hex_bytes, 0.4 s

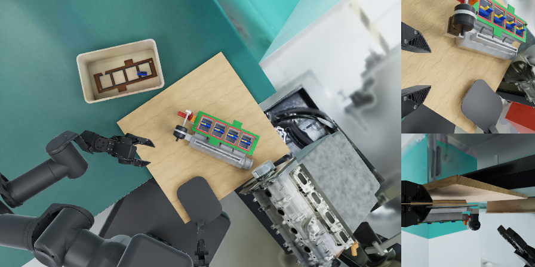R -4 1485 -272, -3 4 100, 3 -100 4, 4. L -188 1396 -9, 65 74 -17, -26 0 -97, 55. Camera 1532, 0 100 5, 100 0 0

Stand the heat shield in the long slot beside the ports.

73EA6198B9D0998A7DFFF8008008008008008007F7
